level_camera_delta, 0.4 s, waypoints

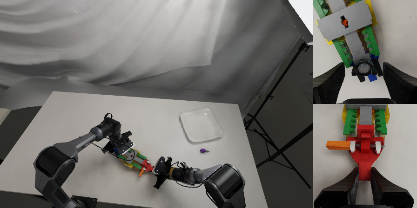R 12 889 282, -65 68 33, 45 0 89, 18. L -171 835 377, 2 100 -4, -76 -1 -65, 62. Camera 919, 2 77 64, 100 -3 0

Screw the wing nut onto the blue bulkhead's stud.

R500501501500501500485 L500500500498436501499
